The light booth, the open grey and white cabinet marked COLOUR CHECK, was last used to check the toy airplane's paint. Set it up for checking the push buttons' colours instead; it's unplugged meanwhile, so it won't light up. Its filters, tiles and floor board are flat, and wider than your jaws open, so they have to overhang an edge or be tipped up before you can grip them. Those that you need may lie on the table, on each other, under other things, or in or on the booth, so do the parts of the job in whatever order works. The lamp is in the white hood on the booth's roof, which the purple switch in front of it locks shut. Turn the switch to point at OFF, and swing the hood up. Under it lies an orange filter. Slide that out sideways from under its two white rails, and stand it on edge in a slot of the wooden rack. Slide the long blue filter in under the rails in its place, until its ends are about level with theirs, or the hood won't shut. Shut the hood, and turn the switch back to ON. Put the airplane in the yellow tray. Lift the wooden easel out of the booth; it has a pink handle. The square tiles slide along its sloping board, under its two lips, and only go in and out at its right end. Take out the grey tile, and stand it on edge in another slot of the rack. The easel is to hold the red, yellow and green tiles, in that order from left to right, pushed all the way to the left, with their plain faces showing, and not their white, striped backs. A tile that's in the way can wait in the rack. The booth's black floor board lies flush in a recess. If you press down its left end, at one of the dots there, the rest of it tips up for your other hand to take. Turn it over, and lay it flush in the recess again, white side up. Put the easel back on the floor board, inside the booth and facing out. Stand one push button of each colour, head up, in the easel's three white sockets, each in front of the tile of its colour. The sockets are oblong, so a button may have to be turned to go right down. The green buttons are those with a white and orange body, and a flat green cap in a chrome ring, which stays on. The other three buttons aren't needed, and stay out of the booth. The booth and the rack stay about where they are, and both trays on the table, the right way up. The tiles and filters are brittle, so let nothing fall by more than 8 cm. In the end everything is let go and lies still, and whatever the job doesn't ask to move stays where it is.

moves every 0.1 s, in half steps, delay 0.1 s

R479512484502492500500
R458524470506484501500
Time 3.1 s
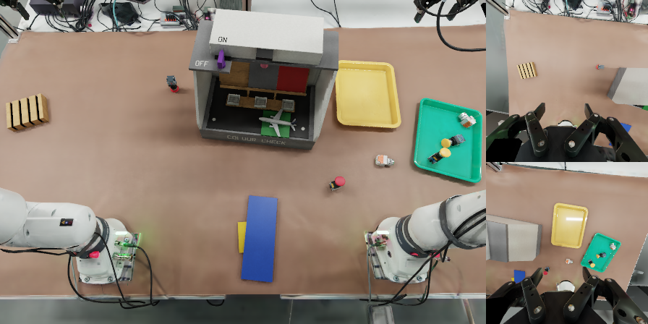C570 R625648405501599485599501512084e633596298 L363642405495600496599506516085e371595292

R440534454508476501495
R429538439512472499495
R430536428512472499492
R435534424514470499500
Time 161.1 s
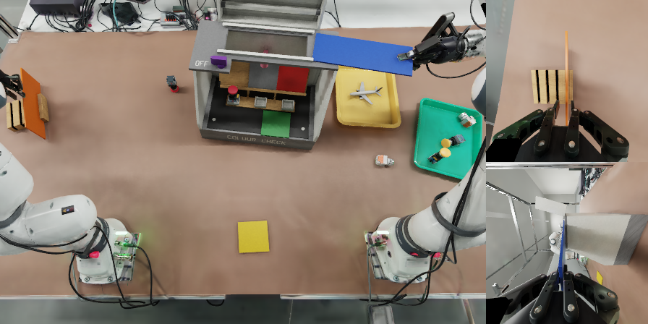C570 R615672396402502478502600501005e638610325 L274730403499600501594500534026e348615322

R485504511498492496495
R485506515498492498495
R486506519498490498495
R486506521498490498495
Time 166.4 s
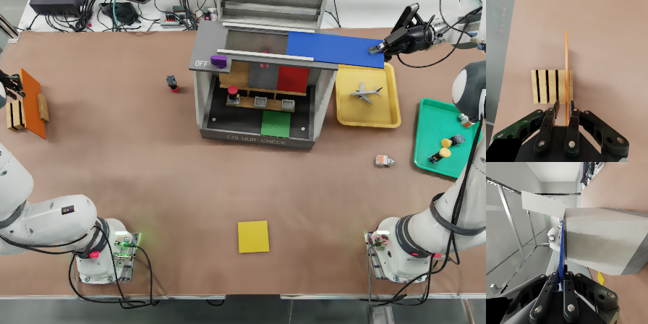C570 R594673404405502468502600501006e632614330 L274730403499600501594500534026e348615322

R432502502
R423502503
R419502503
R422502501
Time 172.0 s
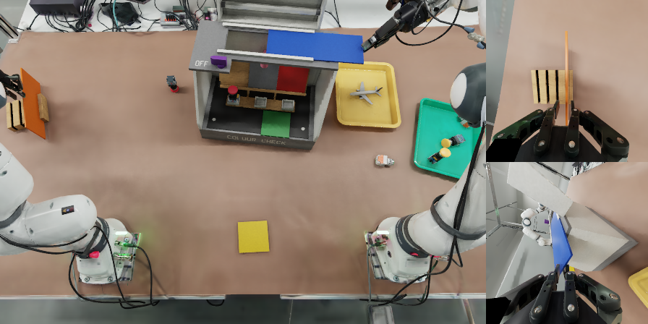C570 R591672407422544456527587540013e629611325 L274730403499600501594500534026e348615322

R508470503539474465495
R508476503537476465500
R509490507537478465500
R511502509537478465500
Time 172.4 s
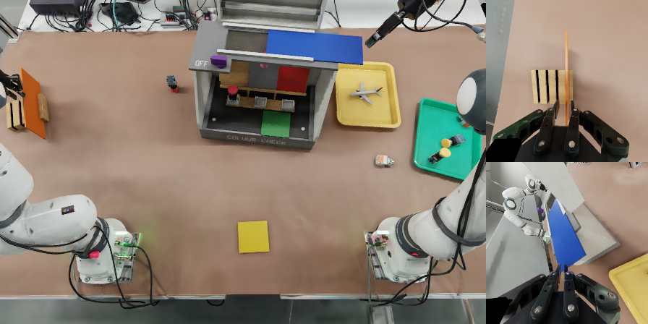C570 R592666406436565458533572561008e627607319 L274730403499600501594500534026e348615322

R511504509537478465500
R509502509535478465500
R509498507535478467494
R510496505535478467494
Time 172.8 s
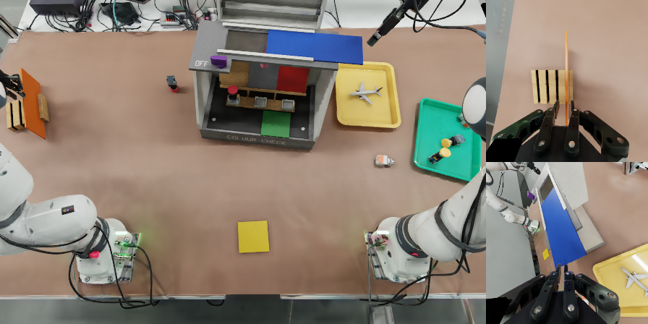C570 R593666406450579463536557574007e626603314 L274730403499600501594500534026e348615322

R512496503535478469493
R510496501535478469500
R510494499537478471500
R508494499537478471500
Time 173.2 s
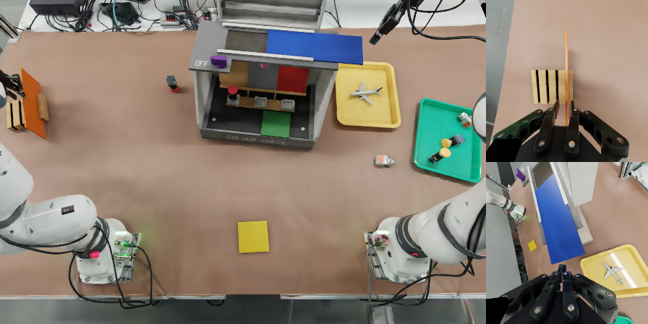C570 R595664406469591474534536587001e626599305 L274730403499600501594500534026e348615322

R506492497537478471500
R506490497537478471500
R504488496537478471499
R504488498537478471499
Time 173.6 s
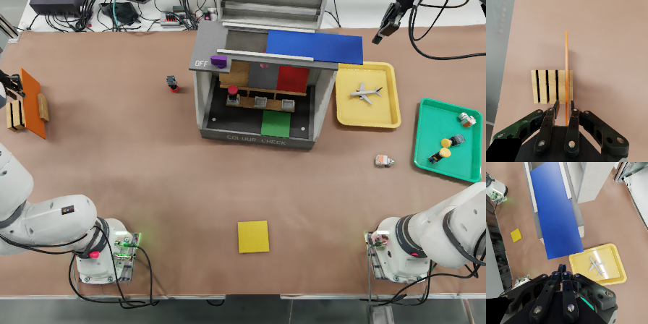C570 R596663406483598486528519594001e629596298 L274730403499600501594500534026e348615322

R504486498537478471499
R504484500539478469499
R500492500539480471499
R496502500537482473499
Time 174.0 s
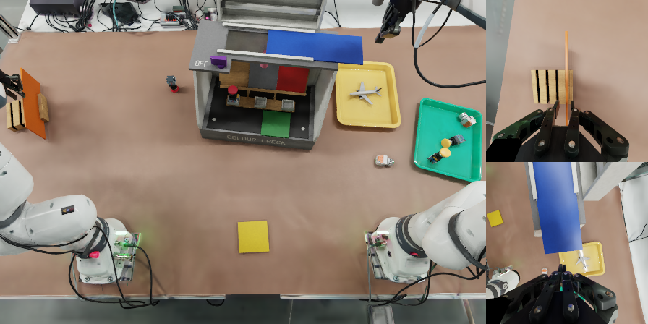C570 R598662405501600504515496599001e634594289 L274730403499600501594500534026e348615322

R490512501526488482499
R490516503517494489499
R491514509510500495499
R493512513510502497499
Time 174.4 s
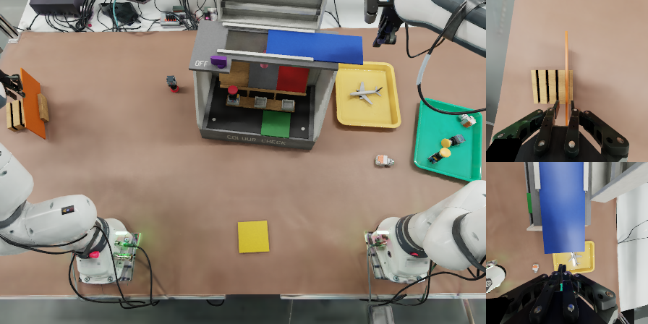C570 R597666404505599510510490599001e636593285 L274730403499600501594500534026e348615322

R493508515508504497499
R491508515508504497499
R491502515508504497499
R493498515508504497499
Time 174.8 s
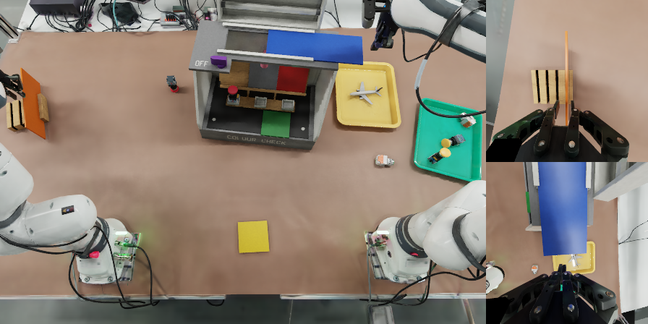C570 R596668404505599510510490599001e637593285 L274730403499600501594500534026e348615322

R493494515508502497499
R495490516508502497499
R495490516508502497499
R495490516508502497499
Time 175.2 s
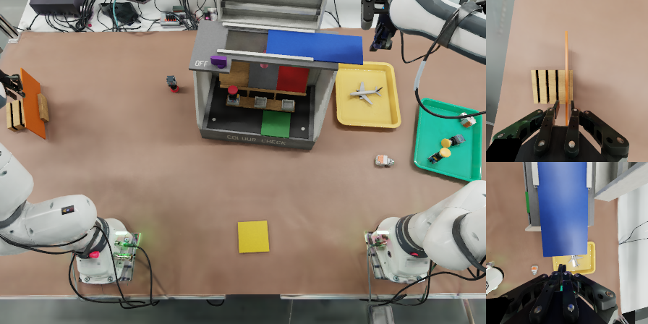C570 R596668404505599511510488599001e636593285 L274730403499600501594500534026e348615322

R495490512506502497499
R495492508
R497494506
R500496504
